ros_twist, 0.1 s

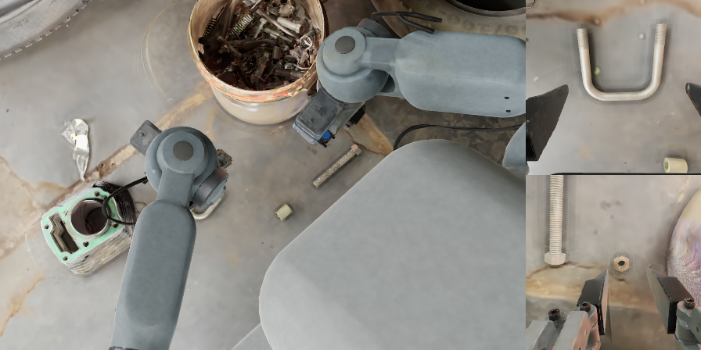R 260 -228 45, 3 2 -100, 99 16 3, 35. L 304 13 38, 0 -2 -100, 15 -99 1, 91. Camera 95 66 1445, 12 -10 -99, -67 -75 0

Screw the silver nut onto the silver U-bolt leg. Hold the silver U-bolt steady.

right_twist: {linear: {x: 0.000, y: 0.000, z: 0.000}, angular: {x: 0.00, y: 0.00, z: 0.00}}
right_gripper: {position: 0.035}
left_twist: {linear: {x: -0.007, y: 0.005, z: -0.005}, angular: {x: 0.00, y: 0.00, z: 0.00}}
left_gripper: {position: 0.092}
